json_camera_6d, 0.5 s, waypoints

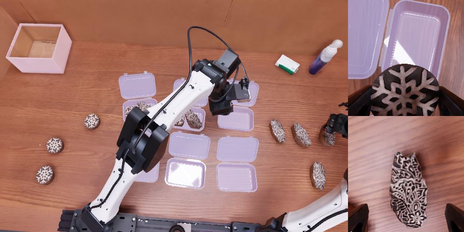R 585 56 787, 7 22 97, 93 34 -14, 71. L 178 -38 771, 42 33 85, 4 93 -38, 59. Camera 803, 1 -41 -91
{"right": {"position": [0.585, 0.056, 0.787], "rotation": [0.362, -0.914, 0.182, 0.930, 0.341, -0.140], "gripper": 0.071}, "left": {"position": [0.178, -0.038, 0.771], "rotation": [0.907, -0.192, -0.376, 0.040, 0.925, -0.377], "gripper": 0.059}}

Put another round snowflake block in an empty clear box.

{"right": {"position": [0.587, 0.053, 0.785], "rotation": [0.367, -0.913, 0.180, 0.927, 0.342, -0.157], "gripper": 0.072}, "left": {"position": [0.209, -0.032, 0.780], "rotation": [0.900, -0.200, -0.387, 0.050, 0.929, -0.366], "gripper": 0.019}}
